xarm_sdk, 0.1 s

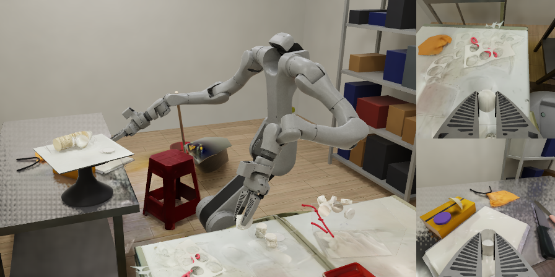R 719 -506 113, 79 -25 -56, -30 -95 1, 25. L 388 467 108, 49 19 -85, 20 -97 -11, 36. Camera 956 1687 911, -32 -88 -34, -94 34 0
right.set_servo_cartesian([719.4, -505.8, 113.1, 179.3, -56.0, -17.0])
right.set_gripper_position(178)
left.set_servo_cartesian([387.6, 467.3, 108.1, -172.9, -30.9, 8.0])
left.set_gripper_position(257)

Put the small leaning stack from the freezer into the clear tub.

right.set_servo_cartesian([719.5, -505.7, 113.2, 179.3, -56.0, -17.0])
right.set_gripper_position(188)
left.set_servo_cartesian([388.3, 470.4, 110.0, -172.5, -31.1, 7.9])
left.set_gripper_position(183)
